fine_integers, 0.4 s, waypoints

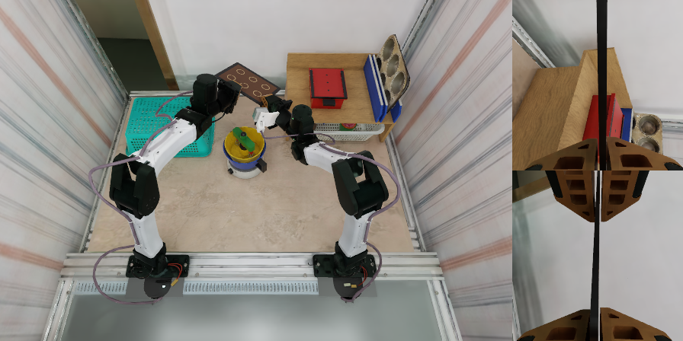R 494 -45 254, 78 63 4, 19 -29 94, 2. L 523 40 275, 81 -50 -31, 18 -29 94, 3. Camera -168 -28 960, 48 1 -88, 0 -100 -1
49401,-4512,25408,11304,15826,19485,240,52267,3961,27496,17869,8262,7912,259

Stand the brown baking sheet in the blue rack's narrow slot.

49443,-4552,25435,11252,15823,19528,0,52267,3961,27496,17801,8323,7997,4961
